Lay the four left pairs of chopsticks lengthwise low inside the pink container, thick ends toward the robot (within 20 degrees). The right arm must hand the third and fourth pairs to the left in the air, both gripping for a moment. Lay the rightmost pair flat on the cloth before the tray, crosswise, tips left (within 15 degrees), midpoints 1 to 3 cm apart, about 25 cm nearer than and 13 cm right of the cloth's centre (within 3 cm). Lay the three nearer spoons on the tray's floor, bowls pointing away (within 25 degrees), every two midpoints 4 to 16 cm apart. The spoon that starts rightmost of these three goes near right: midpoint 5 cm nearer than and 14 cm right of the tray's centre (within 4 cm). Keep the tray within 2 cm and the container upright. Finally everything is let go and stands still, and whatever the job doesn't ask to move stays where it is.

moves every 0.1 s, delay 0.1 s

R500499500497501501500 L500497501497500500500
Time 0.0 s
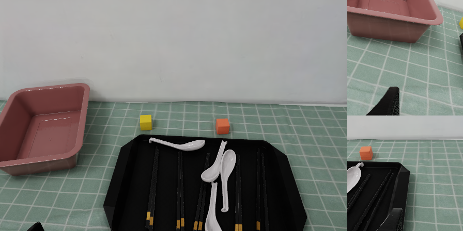C542 R580595294495535594600507502100 L434601292505541591597475506100

R500497501495501502500 L500494501494499499500
R499494503489502505487 L502487505488499498486
R498490505484503507487 L504480508483499497486
R494489508480503509483 L510478513480502497482
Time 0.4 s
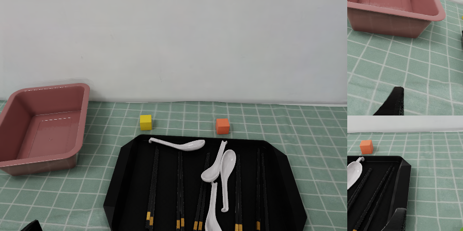C542 R580595294495542590600509501091 L435599292505549587596475508090

R491490510478503510489 L515480516478504497488
R485493513477502509484 L522484520477506498483
R480495515476500508488 L528488522476508499488
R477499517477500506483 L531493524477508501484
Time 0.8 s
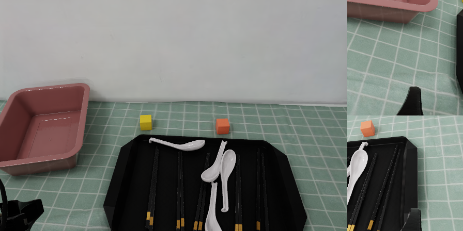C542 R576592297491563577598520495069 L440592297511569572596474510067

R476501519477499503488 L533498525478508502488
R483502514484500502495 L525500518484505501494
R483504513485500501489 L525504517485504502490
R480507514483501501489 L528508519484505503491
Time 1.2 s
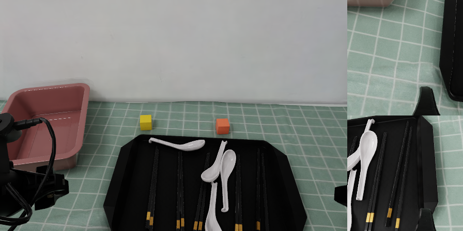C542 R569592303488579560597522491053 L449591305515583553597478507050

R480507513484501501495 L526508518485504503500
R479509513484501501495 L528511517485504503500
R477513513483501500495 L531515516484504504500
R477514513483501500500 L533516515485504504500
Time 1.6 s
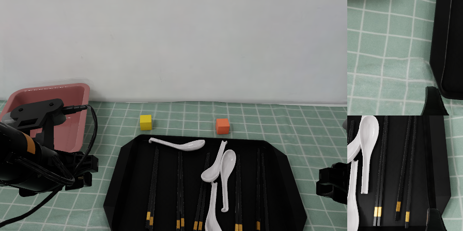C542 R563595307488589544597520486042 L457594311513592537599484505044

R477516512484502499500 L534520513485504504500
R476518511484503498500 L534523511485504505500
R475520510484503497500 L535525510485504505500
R483514507488502498500 L525517505489502504500
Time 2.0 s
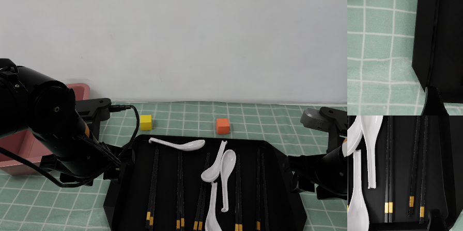C542 R555600312491596527597515481041 L468601317509597521600491501044

R483516505489502498500 L523517503490502503500
R483517504489501497500 L522518501491501504500
R482518503489502497500 L523519501491502504500
R484516502490502497500 L520517500492501504500
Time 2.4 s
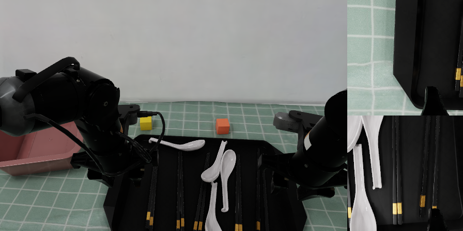C542 R549606314494599516597509478041 L475607319505599511600495499044

R488513502492502498500 L515513500493501503500
R490511501493501498500 L512510499494500502500
R492509500494501498500 L510508498495500501500
R493508500495501498500 L509506497496500501500
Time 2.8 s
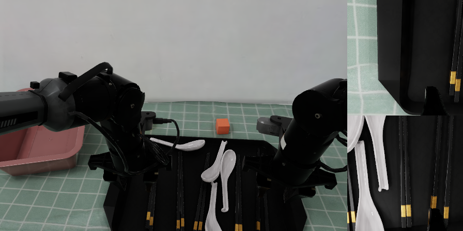C542 R545610315497600508597505476041 L480612320502600505600498497044

R493508500495501498500 L508506497497500501500
R494507500495501498500 L508505498497500501500
R494507499495501498500 L508505498497500501500
R495506499496501499500 L507504498497500501500
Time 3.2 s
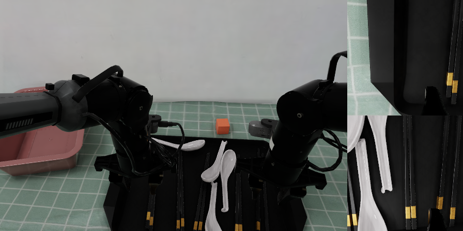C542 R543613316499600503597502475041 L481614320501600503600499496044

R496504499497501499500 L505503497
R498502499 L503502497
R499501499 L503501497
L503500497
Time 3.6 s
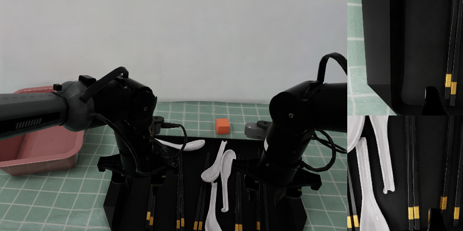C542 R542614316500600501597501475041 L482615320500600502600500496044

L503500497
L503500498
L502500499
hold
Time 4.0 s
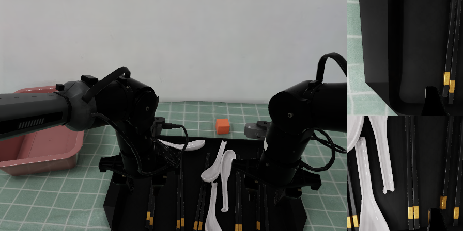C542 R542614315500600501597500475041 L483615320500600501600500496044

hold
hold
R501509505500499500474 L501508502500500500494
R503518510500499500474 L503517504500499500494
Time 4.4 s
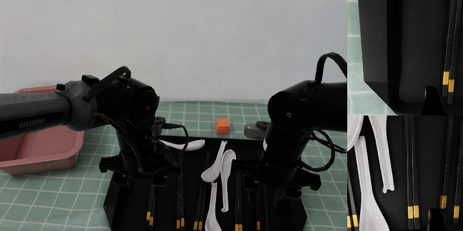C542 R542615315500600500597500475035 L483615320500600500600500497043

R503528511501498501487 L505529508500498500492
R504534512 L507538510501497500495
R504532510502498501500 L506537510501497499500
R503528506 L505535509
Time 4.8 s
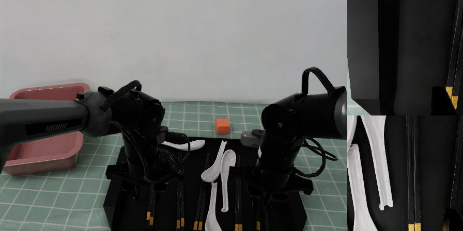C542 R542623317501600499597499476016 L484624321499600498600501499034

R503524504 L503534508
R503520503 L501526506
R503517502 L499519504
R502514502 L498510503
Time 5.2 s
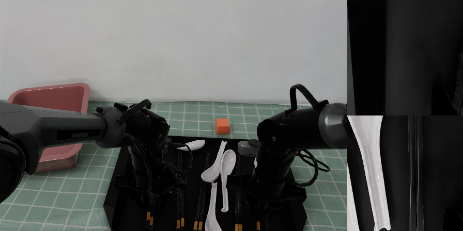C542 R542630318500600499597499476016 L486633323499600498600501500034

R502513501 L498509503
R503510501 L498509502
R503511501 L498509502
R503511501 L498509502
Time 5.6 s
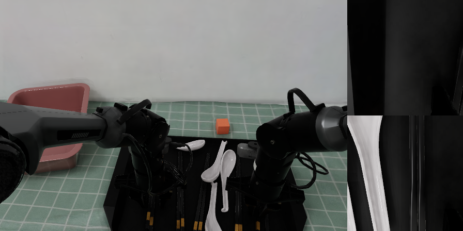C542 R542632318500600499597500476016 L486633323499600499600501500034

R503510501 L497509502
R503510501 L498509502
R503510501 L498509502
R503510501500499500485 L498509501501499500467
R503510501500499500485 L498509501501499500467
R502510500 L495508500500499501482
R502511500 L494509498499500502490
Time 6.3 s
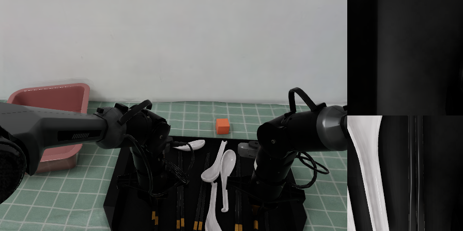C542 R542632318500600499597500476002 L487633324501600500600499501011

R502511500 L494508498499500502490
R502511500 L494508498499500502490
R502504500 L494502498
R502498500 L494495498
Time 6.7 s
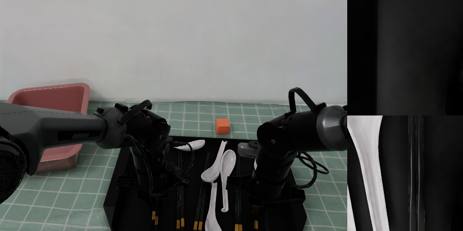C542 R542631318500600500597500476001 L487633324501600500600499501011

R503488499 L494484498
R503476499 L494473498
R502472500 L495468499
R501472501 L497465501
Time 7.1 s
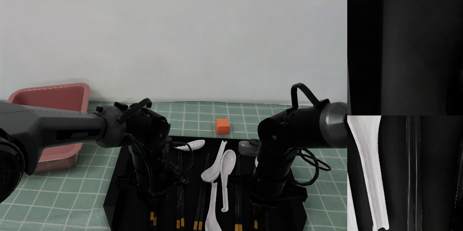C542 R543628318500600498597499476000 L487631322500600498600500501011

R501482501 L498473503
R502490501 L499480503
R501494501 L499485503
R501496501 L499486503
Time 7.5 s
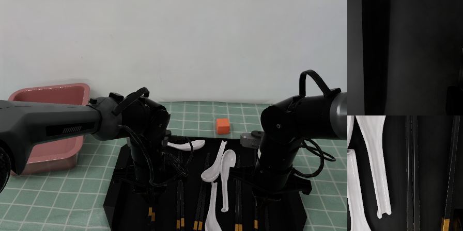C542 R543624318501600498597499476000 L486627322499600498600501501011

R501496502 L499487504
R501495502 L499487504
R501496502 L500489503
R501498501 L499493502
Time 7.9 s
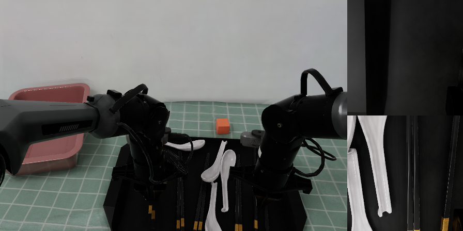C542 R542623318500600499597500477000 L486624323500600499600500502011

L499497501
hold
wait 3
R500507501500500500517 L494497503
R500513501500500500517 L487493506501500500491
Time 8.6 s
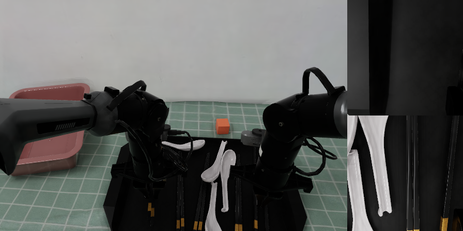C542 R543622319500600499597500477003 L486623323500600499600500501011

R500520502500500500511 L476488511502499499491
R500527502 L469484514
R500528502 L468486513501499500491
R500524501 L466487511501500501491
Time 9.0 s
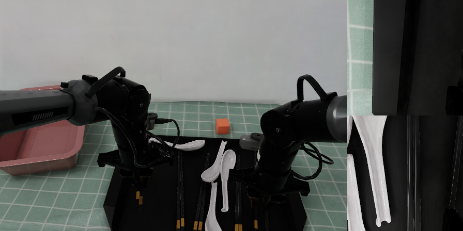C542 R543627319500600499597500477016 L478618328501600502600499502011

R500520501 L466486512
R501518500 L465484513501500500491
R501514500 L475489509
R501511499 L475488510501499500491
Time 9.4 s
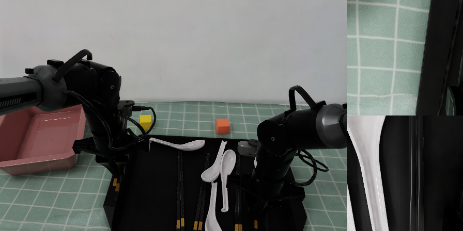C542 R543632320500600499597500477016 L467614333500600503600500503011

R500510499 L473486512502499499491
R500510499 L468483515
R501509498 L476487511
R501508498 L476490511502500499491
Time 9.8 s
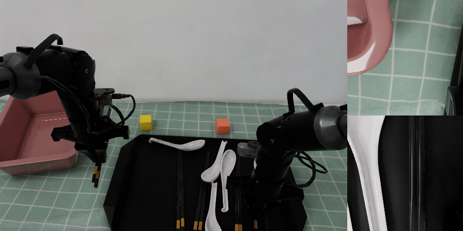C542 R543633320500600500597500477016 L456609337500600506600500504011

R501508498 L473492513
R501508498 L468491516502499499491
R501508498 L478493512
R500507498 L477498511501499500491
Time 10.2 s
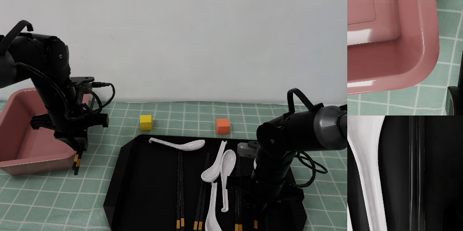C542 R543633320500600500597500477016 L446605342500600509600500505011

R501507498 L474502513501500500491
R501507498 L467503516501500500491
R500507499 L475505513
R500507499 L476505513501499500491
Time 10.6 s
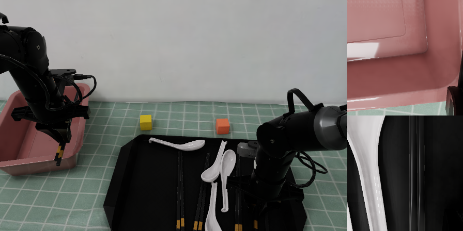C542 R543633320500600500597500477016 L436603346498599511600501505011

R501507498 L473506515
R501507498 L468506518502499500491
R500507499 L475506513
R500507498500499500484 L476507514
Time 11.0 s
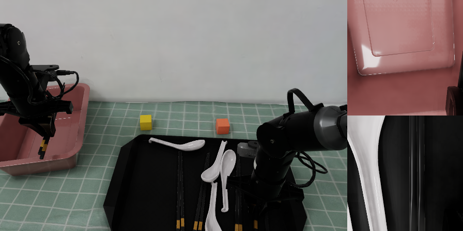C542 R543633320500600500597500477016 L424603351496599513600503507011

R501507498500499500484 L472508517501499499491
R500506498500499500495 L469509518
R500505498500499500495 L469519516499499499491
R500505498500499500495 L473529514496499498491
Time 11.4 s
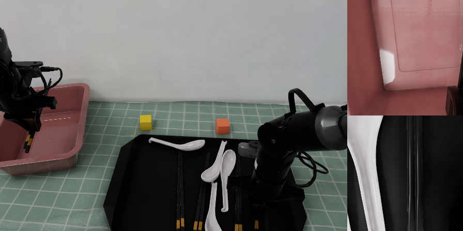C542 R543633320500600500597500477005 L415604356496599515600503507011

R500505498 L481530512496499498491
R500505498 L489536508494499497491
R500505498 L493541506493499497491
R500506498 L496542505493499497491
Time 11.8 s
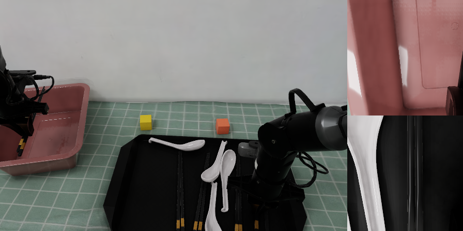C542 R543633320500600500597500477005 L407613359496599511600503508011

R500499498 L498540504493499497491
R500493498 L499536503494499497491
R500494498 L500525502496499497491
R500487497 L502516501497499498491
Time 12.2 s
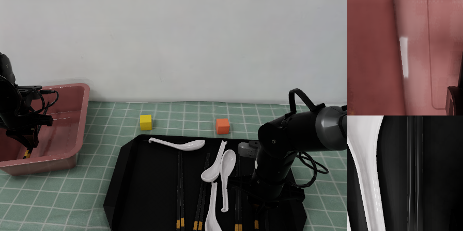C542 R543633320500600500597501478005 L406625360497600503600502509011

R500481498 L503510501
R500479498 L503508500
R499480499 L504508500
R498482501 L504508500
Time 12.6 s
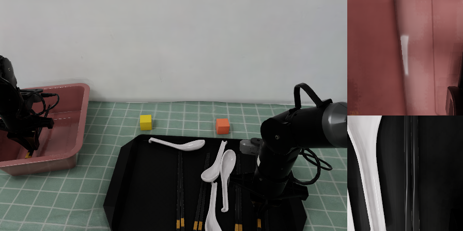C542 R543629319500600500597500478005 L405627361498600502600502509011

R498484501 L504508500
R498484501 L504508500
R498484500 L504507500
R498484500 L503506500
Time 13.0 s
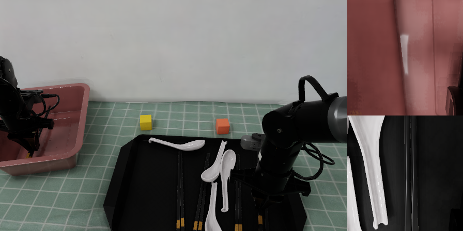C542 R543626319500600500597500478005 L405627360498600502600502509011

R498487500 L503503500
R498490501 L502503500499500499517
R498492501 L502503499499500499517
R498492501 L501502499499500499512
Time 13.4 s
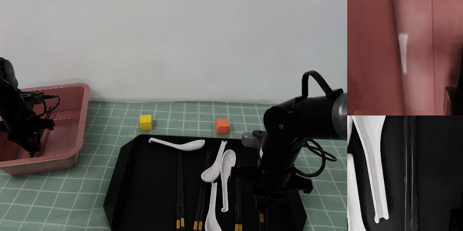C542 R543624319500600500597500478005 L406628360499600501600501509020

R498493501
R498493501 L499498500
R498494500
R499496500
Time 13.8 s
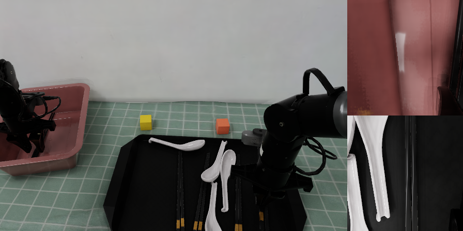C542 R543623319500600500597500478005 L406629360500600501600500509026

hold
hold
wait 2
R498500497500497500495
R497499495500494500495
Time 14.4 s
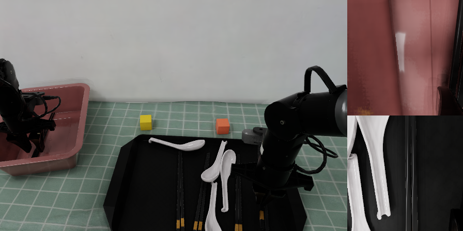C542 R543622320500600500598500478005 L406629360500600501600500509026

R494498488500488500495
R493498482499483499495
R491499477499479499495
R491499475499477499495
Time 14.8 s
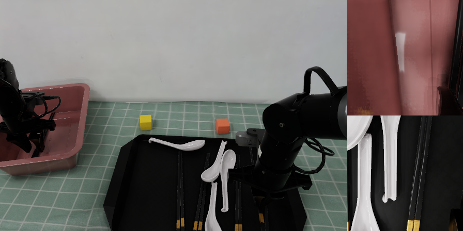C542 R541621317499600501600501492005 L406629360500600501600500509026

R491498474499476499495
R490498474499476499495
R490498474499476499495
R491499474499476499495
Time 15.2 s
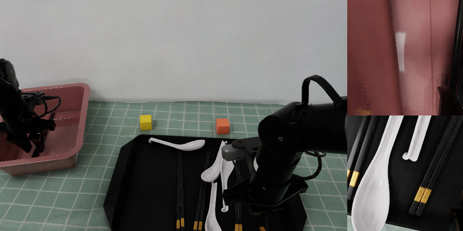C542 R537619309499600501598501519005 L406629360500600501600500509026

R491499474499475499495
R491500474499476499495
R491501474499476499495
R491502474499476499495
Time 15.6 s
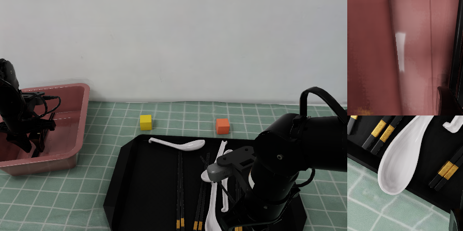C542 R533618302499600501589500546005 L406629360500600501600500509026

R491502474499476499495
R491503475499476499495
R491505475499476499495
R492507476500476499495
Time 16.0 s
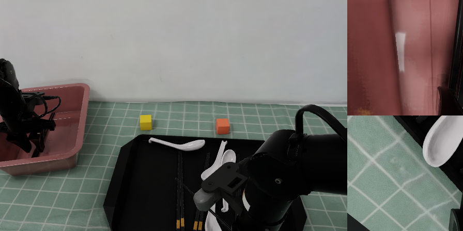C542 R529617293500600500570500571005 L406629360500600501600500509026

R492511478500476499495
R492515480500476499495
R491518482500475500495
R491521483500475500495
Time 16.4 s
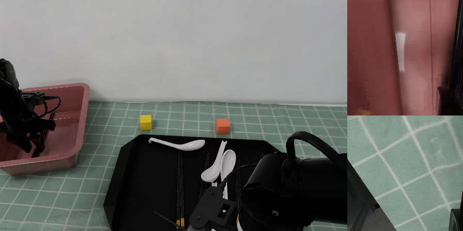C542 R527619286501600499551500586005 L406629360500600501600500509026

R491523482500475500495
R492522483500477500495
R495517488500484500495
R496516490500487500495
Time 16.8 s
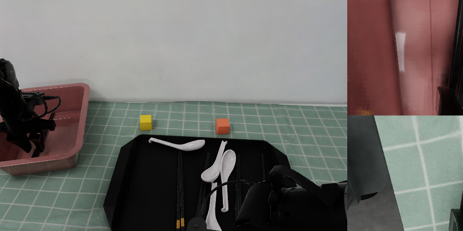C542 R524625281501600500525500597005 L406629360500600501600500509026

R496516490500488500495
R496516490500488500495
R498513492500491499495
R499512495499494499495
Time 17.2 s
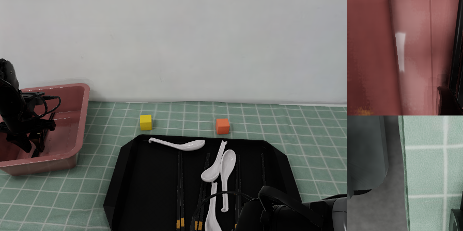C542 R522628278500600500511500599005 L406629360500600501600500509026

R500513496499496499495
R500514496500496500495
R500513496500496500495
R501512497
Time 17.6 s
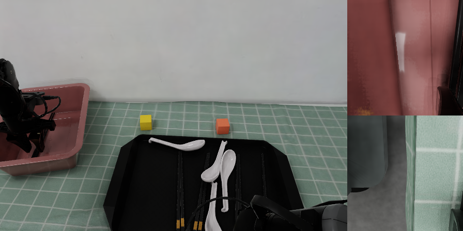C542 R521630277501600500506500600005 L406629360500600501600500509026

R501512498
R502510498
R502508498
R502507498499501500514
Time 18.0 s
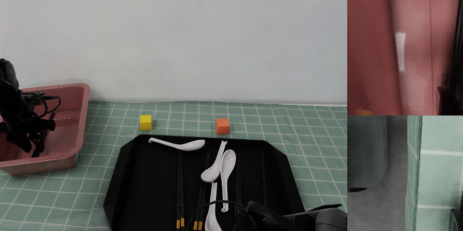C542 R521632277500600500503500600005 L406629360500600501600500509026

R502507498499501499510
R503507498500500499506
R502505499
R501503500
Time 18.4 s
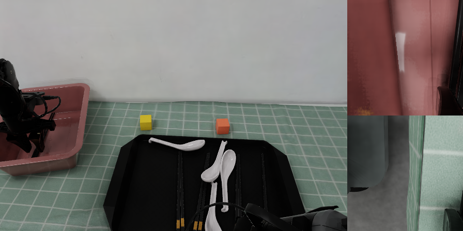C542 R521633276501600499504501600015 L406629360500600501600500509026

hold
hold
hold
hold
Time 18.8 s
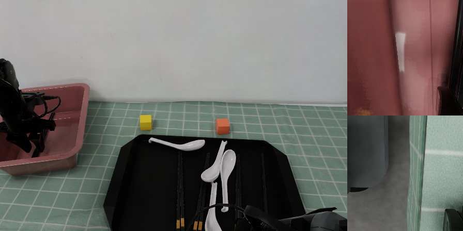C542 R521633276501600499504501600015 L406629360500600501600500509026

hold
R501494501500501500500
R502488501500502500500
R505482505500507500500
R507477508500512500500
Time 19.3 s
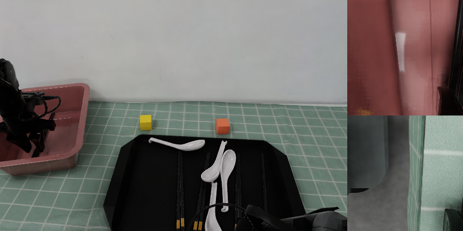C542 R522632276500600499505501600015 L406629360500600501600500509026

R509480514500519500500
R511483518500523501500
R512486520500525501506 L502493499502500500500
R512487520500525501506 L504487498
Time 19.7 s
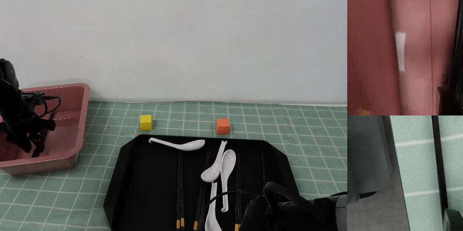C542 R525628279500600499525501597016 L406629360500600501600500509026

R511488518500523500505 L514478493503500500500
R510488517500522500500 L523473488503500500500
R508489515501518500500 L525476488503501500500
R508490514501516501500 L530479486
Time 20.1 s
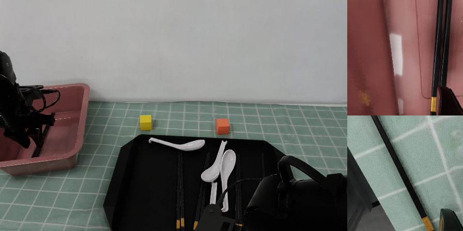C542 R528626284500600498550501587022 L410621358499600504600501508026

R508490513501515501500 L532481484
R508490514501516501500 L535481482501500500500
R506491510500512500500 L527486487
R506491511500512500505 L528489486501500499507
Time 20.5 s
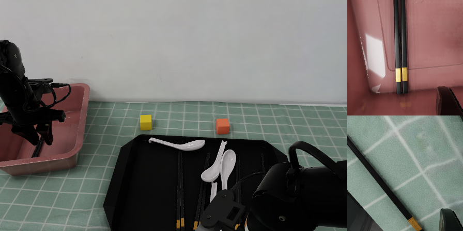C542 R531624288500600499564501577022 L420614353500600505600500507026

R507490512501513500505 L531490483500500499507
R508490514501516500500 L536490480
R506491511501512500500 L527493486
R506491511501512501500 L528497485499500500500
